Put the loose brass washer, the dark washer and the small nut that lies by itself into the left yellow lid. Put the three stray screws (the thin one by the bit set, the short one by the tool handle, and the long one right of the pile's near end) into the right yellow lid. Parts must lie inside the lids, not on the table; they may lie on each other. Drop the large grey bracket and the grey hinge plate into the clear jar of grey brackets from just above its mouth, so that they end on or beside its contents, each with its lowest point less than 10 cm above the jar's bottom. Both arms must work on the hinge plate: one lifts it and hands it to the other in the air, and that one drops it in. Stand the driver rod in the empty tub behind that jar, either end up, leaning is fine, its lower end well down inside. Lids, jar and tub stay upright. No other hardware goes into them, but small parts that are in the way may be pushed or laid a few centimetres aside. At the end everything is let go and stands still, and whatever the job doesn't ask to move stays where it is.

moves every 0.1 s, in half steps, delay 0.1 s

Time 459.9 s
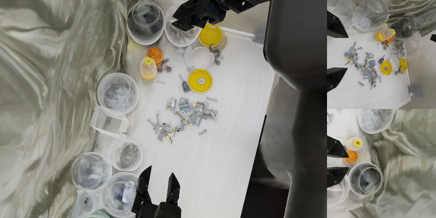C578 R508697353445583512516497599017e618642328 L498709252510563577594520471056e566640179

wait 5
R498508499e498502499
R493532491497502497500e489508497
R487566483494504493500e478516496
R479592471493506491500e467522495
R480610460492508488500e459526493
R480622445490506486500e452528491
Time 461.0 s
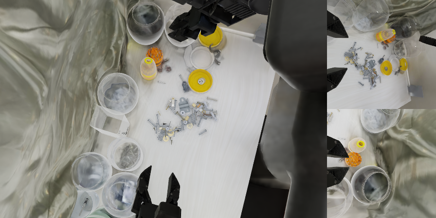C578 R506711350450586511520499598017e614645327 L498709252510563577594520471056e566640179

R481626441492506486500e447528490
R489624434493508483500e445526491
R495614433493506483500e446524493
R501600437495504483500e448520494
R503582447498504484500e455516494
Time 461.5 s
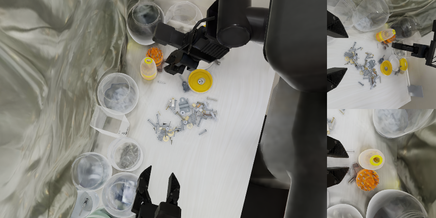C578 R504742335463592509527501596017e602651325 L498709252510563577594520471056e566640179

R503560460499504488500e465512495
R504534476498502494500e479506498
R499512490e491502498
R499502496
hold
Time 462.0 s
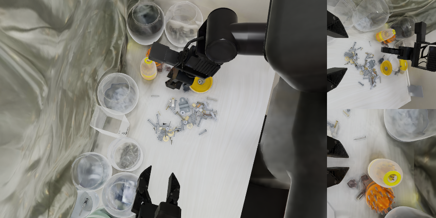C578 R505753328470595509529500596017e596654325 L498709252510563577594520471056e566640179

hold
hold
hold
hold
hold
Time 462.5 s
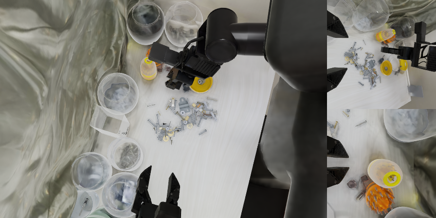C578 R505753328470595509529500596017e596654324 L498709252510563577594520471056e566640179

hold
R494502495500496500500e496502499
R485502485501488502500e493502498
R475502472500478506500e491502496
R469504459500468508500e489504497
R469504451500462506500e485504498
R471500444499458504500e483504499
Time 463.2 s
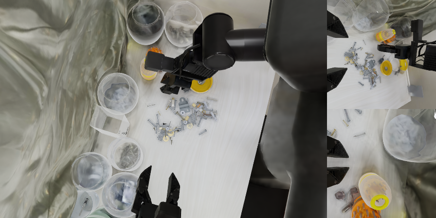C578 R499753322464593503510501599017e594654324 L498709252510563577594520471056e566640179

R476498446499458504500e483504499
R484498451501464502500e487504499
R491498461502472499500e489502499
R495498476500482500500e494502500
R499500490500492500500e498500501
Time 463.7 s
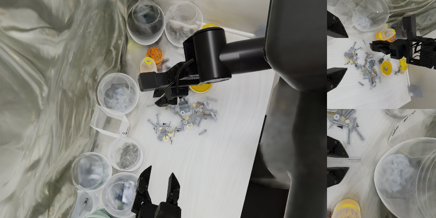C578 R494753311463593492479500598017e590655323 L498709252510563577594520471056e566640179

hold
hold
R503502503
R503502503
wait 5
R486510496
R473518493500502500500
R464520492
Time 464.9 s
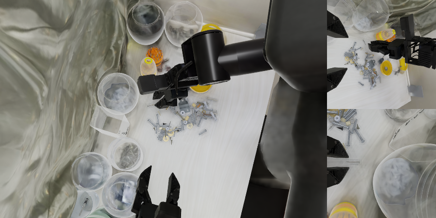C578 R493754310464593491476500597017e588656324 L498709252510563577594520471056e566640179

R466524491e460508520
R478522496e470506527
R487516504502500501500
R496508499
R499504496e492502523
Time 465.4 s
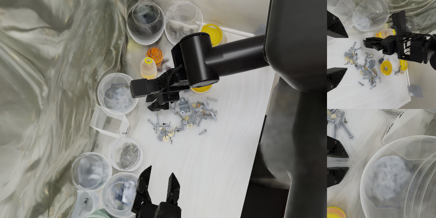C578 R488759309463593492478499597017e581657326 L498709252510563577594520471056e566640179

R499504496e490502532
R498506507
R501506504500500500483
R505506503499500498483
R508506506501500498490
